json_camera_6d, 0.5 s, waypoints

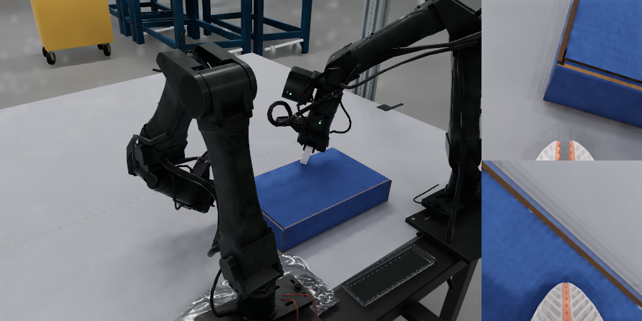R 156 -3 1075, -22 80 56, 23 -51 83, 0. L -48 97 982, 60 36 72, 72 16 -68, 6. Camera 625, 0 -86 -51
{"right": {"position": [0.156, -0.003, 1.075], "rotation": [-0.946, -0.316, 0.073, 0.235, -0.512, 0.826], "gripper": 0.000}, "left": {"position": [-0.048, 0.097, 0.982], "rotation": [0.357, -0.920, 0.162, 0.719, 0.161, -0.676], "gripper": 0.006}}

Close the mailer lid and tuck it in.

{"right": {"position": [0.146, -0.033, 1.059], "rotation": [-0.932, -0.359, 0.042, 0.236, -0.515, 0.824], "gripper": 0.000}, "left": {"position": [-0.061, 0.046, 0.967], "rotation": [0.357, -0.933, 0.048, 0.705, 0.236, -0.668], "gripper": 0.005}}
